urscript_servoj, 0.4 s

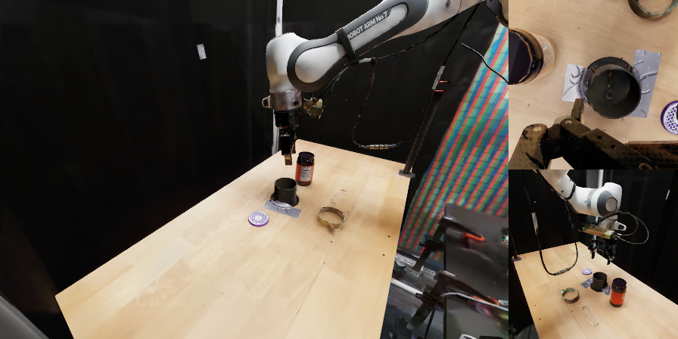R joints -7 37 21 -87 -16 112 -7, 656 109 164, -13 -6 -99, -42 91 1, 87. Camera 343 647 469, 58 -66 -49, -75 -66 -1
servoj([-0.1183, 0.6403, 0.3745, -1.5154, -0.2726, 1.9627, -0.1142])
rq_move(1)

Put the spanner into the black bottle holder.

halt
